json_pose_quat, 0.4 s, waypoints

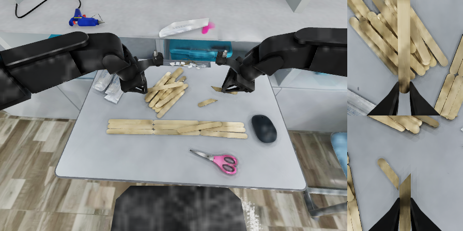R 560 -150 57, 12 40 -91, 97 -24 3, 15. L 552 125 60, 12 -30 -95, -96 -28 -3, 15. Base. Camera 217 26 461, 50 0 -86, 0 -100 0
{"right": {"position": [0.560, -0.150, 0.057], "rotation": [0.120, -0.766, -0.607, -0.175], "gripper": 0.015}, "left": {"position": [0.552, 0.125, 0.060], "rotation": [0.085, 0.788, -0.594, 0.137], "gripper": 0.015}, "base": [0.000, 0.000, 0.000]}

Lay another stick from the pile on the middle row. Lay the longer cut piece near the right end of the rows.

{"right": {"position": [0.501, -0.169, 0.058], "rotation": [0.100, -0.846, -0.488, -0.190], "gripper": 0.009}, "left": {"position": [0.466, 0.147, 0.056], "rotation": [0.096, 0.767, -0.622, 0.128], "gripper": 0.010}}
